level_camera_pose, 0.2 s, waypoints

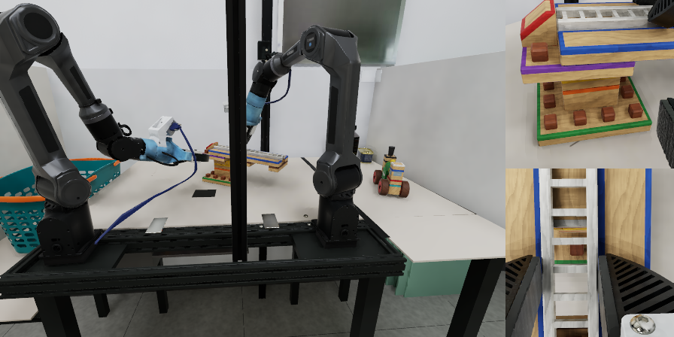R -47 186 823, -35 92 17, 43 0 90, 31. L -185 198 754, 56 28 78, 81 0 -59, 95. Camera 318, 0 31 95, 100 0 0
R488547456465592517543500590031 L454550438556528578581500441095

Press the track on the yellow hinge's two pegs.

R488546456465592517543500590000 L457548442555532577583490445054
